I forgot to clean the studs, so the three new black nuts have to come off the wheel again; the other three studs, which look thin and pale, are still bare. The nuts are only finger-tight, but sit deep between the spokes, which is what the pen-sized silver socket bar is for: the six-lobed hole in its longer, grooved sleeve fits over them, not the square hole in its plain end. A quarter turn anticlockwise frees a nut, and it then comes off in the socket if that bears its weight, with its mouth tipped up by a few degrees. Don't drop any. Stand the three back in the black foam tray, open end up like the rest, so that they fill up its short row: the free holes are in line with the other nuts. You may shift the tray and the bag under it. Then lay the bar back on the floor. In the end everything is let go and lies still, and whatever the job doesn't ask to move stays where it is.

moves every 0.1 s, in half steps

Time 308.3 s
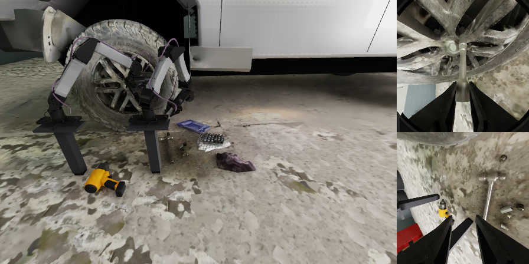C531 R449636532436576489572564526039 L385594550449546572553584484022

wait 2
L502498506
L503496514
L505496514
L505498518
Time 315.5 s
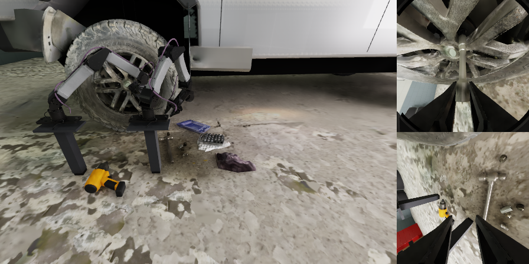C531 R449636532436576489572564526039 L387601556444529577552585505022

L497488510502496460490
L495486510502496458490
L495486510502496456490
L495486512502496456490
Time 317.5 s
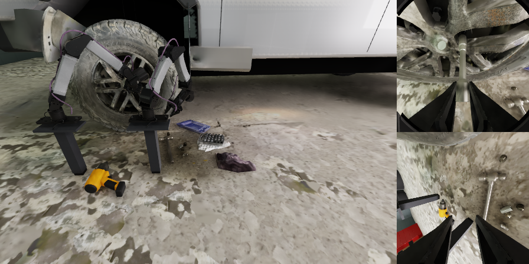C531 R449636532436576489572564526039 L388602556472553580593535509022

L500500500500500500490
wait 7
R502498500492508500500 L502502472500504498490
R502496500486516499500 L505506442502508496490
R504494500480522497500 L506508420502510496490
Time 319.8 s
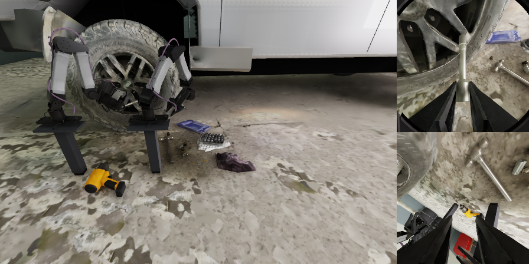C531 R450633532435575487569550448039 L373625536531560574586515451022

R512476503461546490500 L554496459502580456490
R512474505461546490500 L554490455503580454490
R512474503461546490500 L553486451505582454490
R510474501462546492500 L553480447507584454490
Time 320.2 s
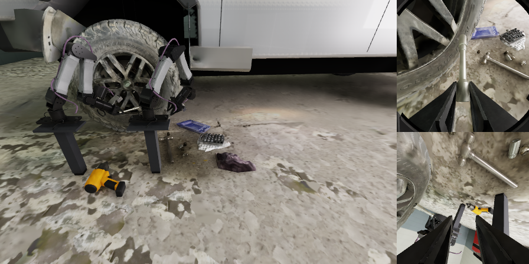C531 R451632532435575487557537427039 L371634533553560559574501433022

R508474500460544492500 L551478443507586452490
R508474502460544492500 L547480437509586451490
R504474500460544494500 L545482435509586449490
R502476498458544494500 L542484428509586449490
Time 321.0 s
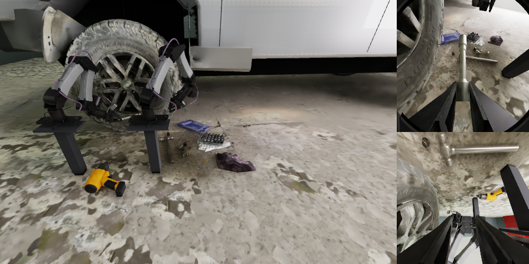C531 R451627533433573485524502403039 L370645528587544524532487406022

R470472494455544512500 L530462422498542468490
R462470494455544516500 L526462430496534472490
R439468491459536528500 L525464437494530472490
R423464488464528540500 L523464441495528474490
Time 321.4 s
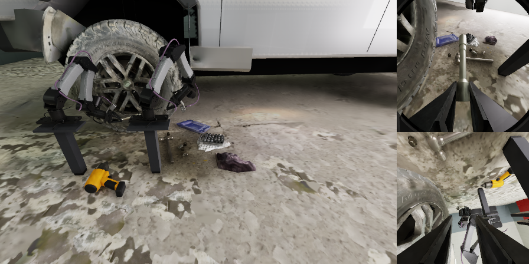C531 R448624533427567486508488401039 L371644526589542520527488405022

R405462487471518550500 L521466447493526474490
R391458486477510555500 L520468457495522476490
R415464489484506543500 L518470467497520480490
R417462488488506543500 L515474473497516482490
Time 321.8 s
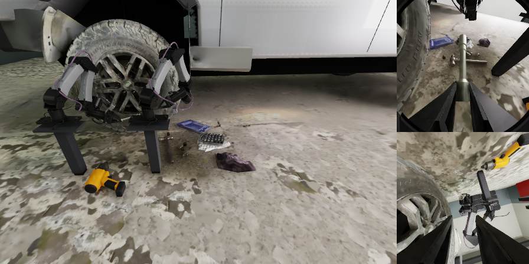C531 R436621532414548484506479402039 L372643522591538514521485403022

R423464490492506540500 L511478479499512486490
R423466488492504540500 L507482488499510490490
R427474488494502532500 L506488492500506492490
R439478491493504524500 L504492496
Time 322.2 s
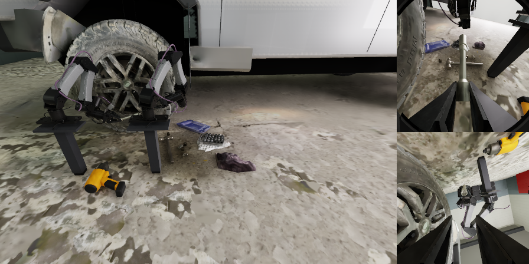C531 R426618530407533484509479403039 L374640520594533509515483403022

R450482493495504518500 L502496500
R458486494493504514500
R464490494493502512500
R468492494495502510500
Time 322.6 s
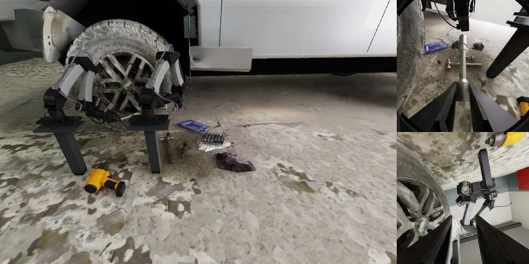C531 R420617530405527485510480403039 L374640519595532508514483402022

R470494492494502508500
R471494492494502508500
R472496494496502508500
R478498497496502506500
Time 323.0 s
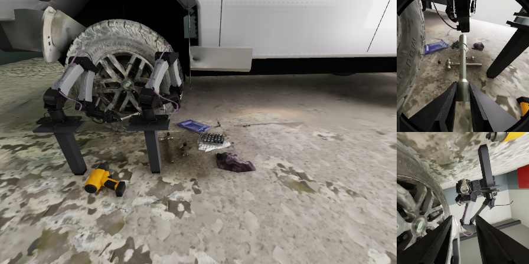C531 R417616529404525485510479403039 L374640519595532508514483402022

R482498495496502504500
R488498497
R490498495
R490498497
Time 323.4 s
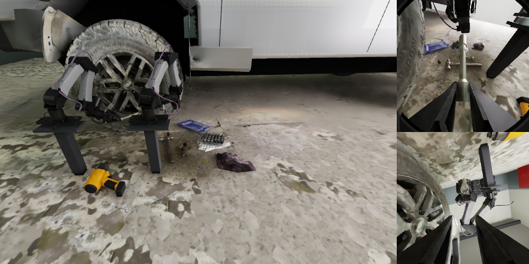C531 R416617529404524485510479403039 L374640519595532508514483402022

R490498497
R492498496
R494498498
hold
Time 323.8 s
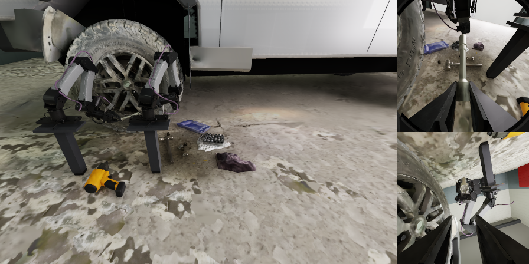C531 R415616529404523485510479403039 L374640519595532508514483402022

hold
hold
hold
R530506500499500488500
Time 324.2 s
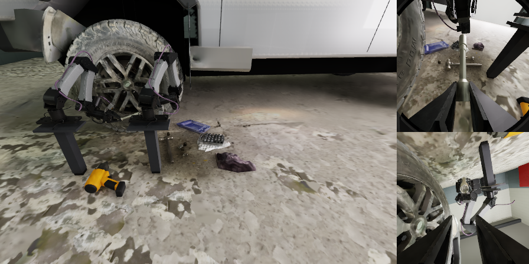C531 R415616529404523486509478403039 L374640519595532508514483402022

R560512505499500476500
R562514505501498476500
R581514512506498468500 L502488508504488508490
R589514513508494462500 L505476516511476515490
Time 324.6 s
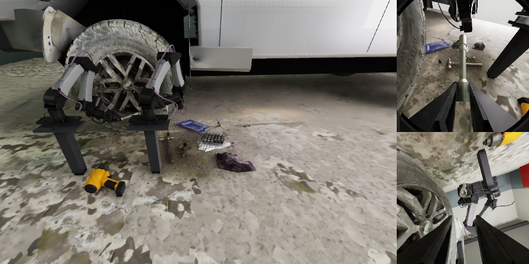C531 R422619529405529486506474404039 L374640520594532509515483403022

R577508512510494463500 L505472516511476515490
R585508513510494459500 L508458532517470517490
R593510513508494458500 L507448554525464519490
R581510514508494462500 L505450552525466515490
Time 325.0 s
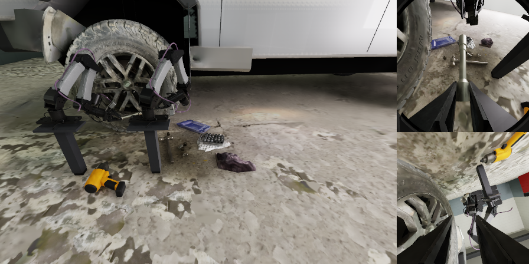C531 R433622530412545485503474404039 L376636519588542521528489405022

R591510515508496460500 L505450550523464517490
R595510513508496456500 L501450552523458519490
R585506515508496462500 L499454550521464517490
R595506517510496457500 L499450552523460517490
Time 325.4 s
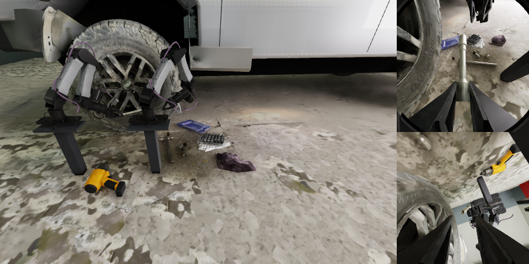C531 R443624531419557484500473404039 L378631521581548535540499408022

R601508519510496455500 L495454552521456521490
R589504517508496460500 L491462547517458519490
R569498514508498470500 L494458544517456519490
R545492512509498477500 L489460549517450523490
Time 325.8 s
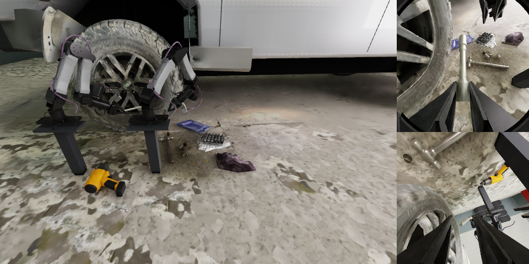C531 R451626532427566484497474404039 L379626524572551547550508414022

R533488510509498483500 L487454551519444527490
R531486512509498485500 L487446551522442529490
R529486512509498485500 L483446555522438529490
R527486513509498487500 L477448557520434531490
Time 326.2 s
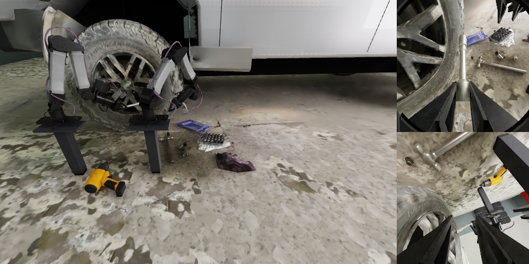C531 R452627532429568483498474404039 L382620526556555562562522424022

R525488513509500489500 L475448555520432533490
R519492509506500492500 L471448552518432533490
R510500505 L469444548518432535490
R502502502 L464438546518434535490
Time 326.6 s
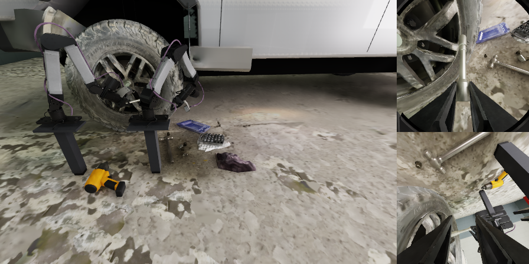C531 R455625533432572486497477403039 L385614531528559575573537443022

L464432542518434537490
L462426540516434539490
L462426536514436541490
L456432530512438545490
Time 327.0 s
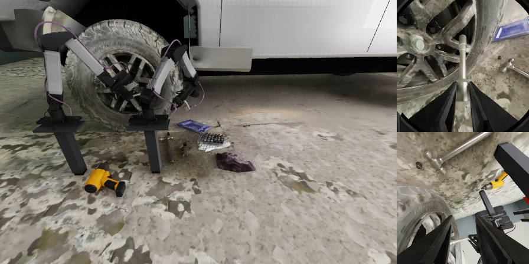C531 R455625533432572486496477403039 L389605536503560580579547462022

L447442523507438550490
L443442519503440554490
L440444529507452548490
L434446534510466542490
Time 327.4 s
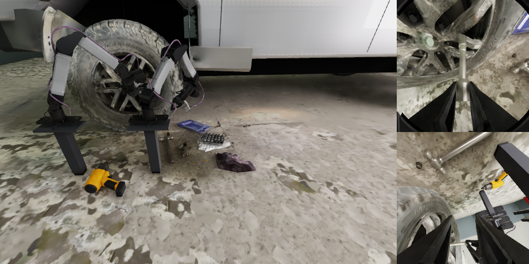C531 R455625533432572486496477403039 L391602540478563575579556476022

L430452534512476537490
L438456535514482531490
L452456539517486525490
L462454536519490521490
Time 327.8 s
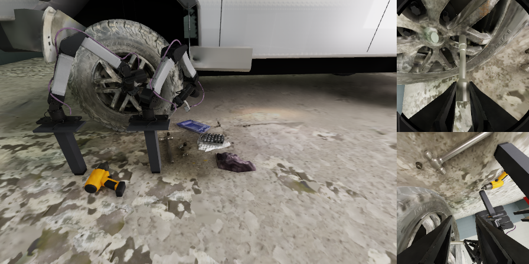C531 R455625533432572486496477403039 L386602542470563571576561479022

L468454538521492521490
L468454540521494521490
L470454540519494519490
L470454542519494519490
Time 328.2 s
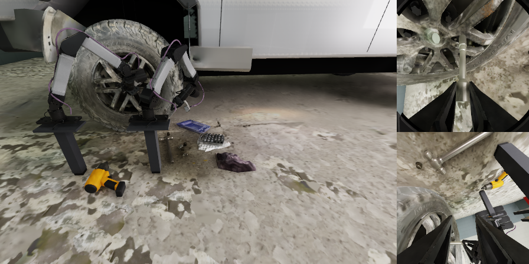C531 R455625533432572486496477403039 L385601545468563571576562479022

L474454537521494517490
L476456531521494517490
L477456525521494517490
L477456523519494517490
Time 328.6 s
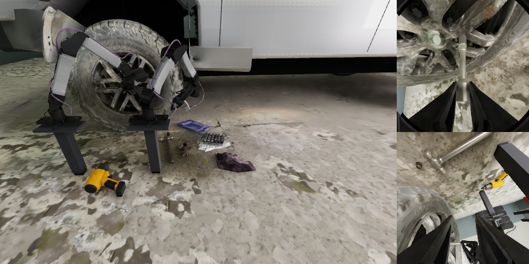C531 R455625533432572486496477403039 L385601546468563571576562479022

L477456523519494517490
L477456523519494517490
L475460521519494517490
L475466515517494517490
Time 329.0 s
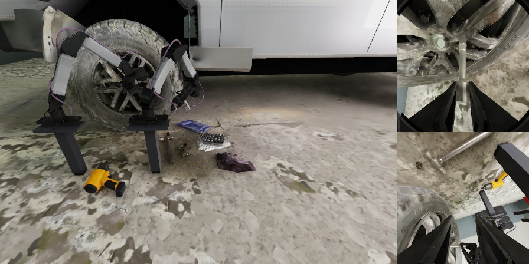C531 R455625533432572486496477403039 L385599548467560573575563481022

L479474511513496515490
L486480507511498511490
L492486504508498506490
L496492502504498504490
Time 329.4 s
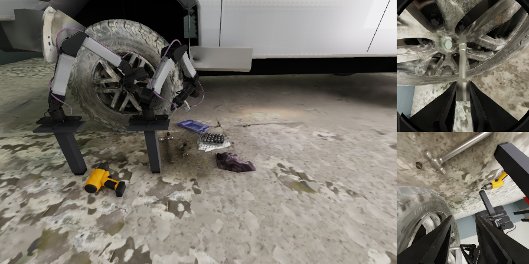C531 R455625533432572486496477403039 L382596549463555575571569486022

L498496502
hold
hold
L500504498
L500504498
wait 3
L506498506498498496490
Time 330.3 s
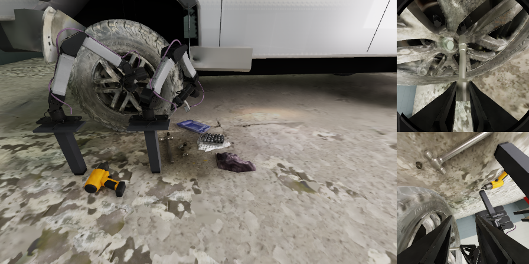C531 R455625533432572486496477403039 L382595549462554575571569487022

L513494513496496496490
L513494513496496496490
L513494513496496496490
L508498508492498498490
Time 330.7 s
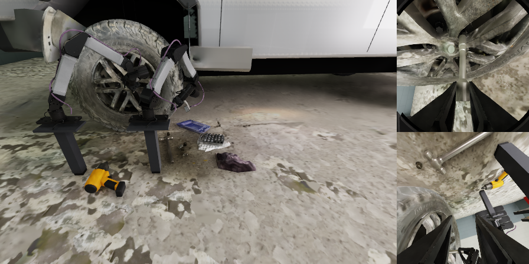C531 R455625533432572486496477403039 L384594552461554575572568489022

L508500508492498498490
L506502504492498496490
L504504506492498496490
L503504512494498494490
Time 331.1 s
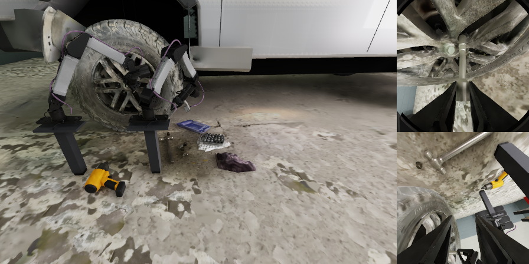C531 R455625533432572486496477403039 L385593553459555573571569488022

L503504516496500494490
L503502514496500496490
L507502510
L510500505
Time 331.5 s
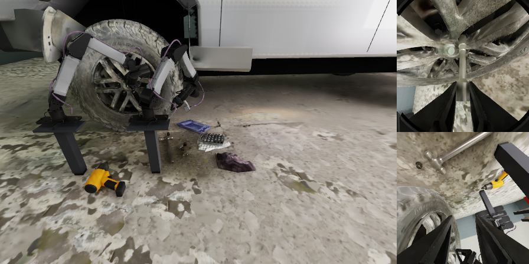C531 R455625533432572486496477403039 L384594555458555572572569489022

L508500502
L506500502
L506500502
L506500502
L506500500
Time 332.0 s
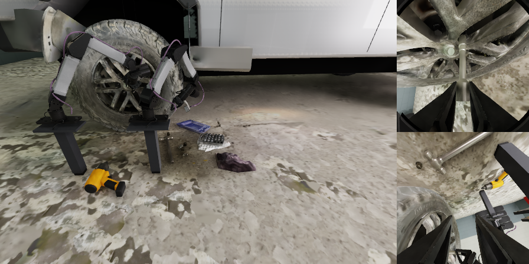C531 R455625533432572486496477403039 L384593555459556572572569488022

L506500500
L504500500
hold
hold
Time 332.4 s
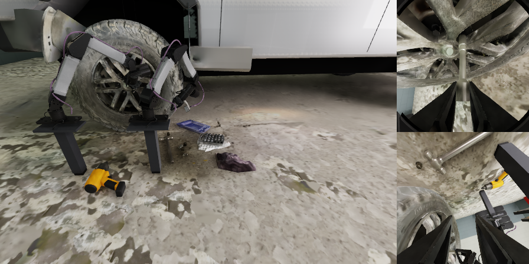C531 R455625533432572486496477403039 L385594555460557572572568487022

L500496504
L499492510
L499492512
L499494514
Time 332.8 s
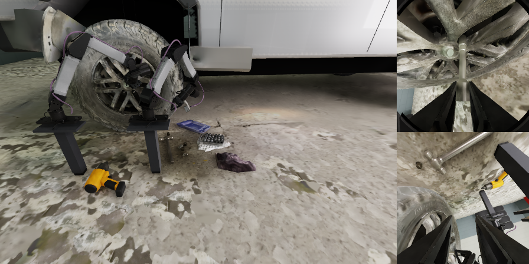C531 R455625533432572486496477403039 L385593557460557572573568487022

L499498512
L499498512
L499500514
L499502516
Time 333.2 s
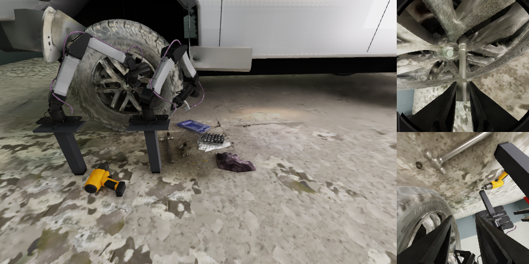C531 R455625533432572486496477403039 L385593557460558571572568485022

L501504518
L503506518
L503508516506498498490
L503508516506498498490
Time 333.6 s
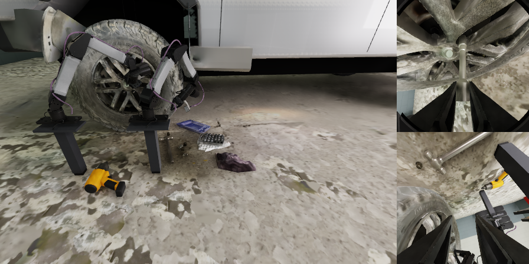C531 R455625533432572486496477403039 L385593558460558571572568484022

L503510516506498498490
L505512516506498498490
L505514516506498498490
L507516516506498498490
L509520516510496497490
L511524513514494499490
L513526511518492499490
L513528511520490497490
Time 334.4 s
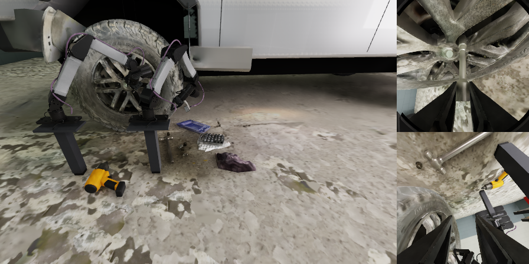C531 R455625533432572486496477403039 L386595558458554573570570489022

L513528509520490497490
L513528509520490495490
L513526509520490497490
L512526507518492497490
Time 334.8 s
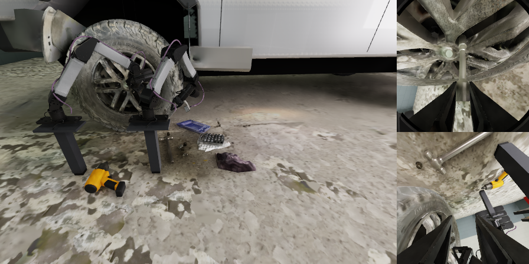C531 R455625533432572486496477403039 L387597558455549575571571496022

L510526507518492497490
L510524505518492499490
L508520504514494499490
L506516504508496500490
